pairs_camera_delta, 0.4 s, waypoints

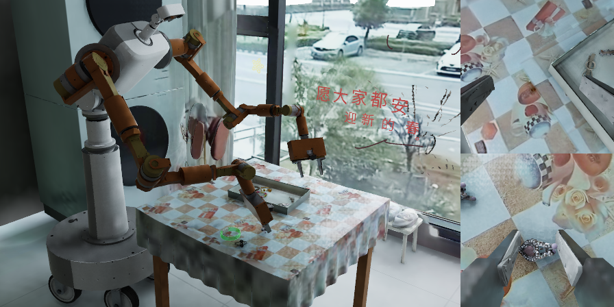R 133 271 1759, 38 81 44, 34 32 -88, 32. L 352 86 2058, 17 97 -18, -95 11 -30, 84. Camera 881, 0 -94 -34

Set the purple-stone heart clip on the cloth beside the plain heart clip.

R: position x=+1 y=-44 z=-15 rotation rx=-0.2 ry=+0.2 rz=-0.3 grip=-3 | L: position x=+0 y=+0 z=+0 grip=-1
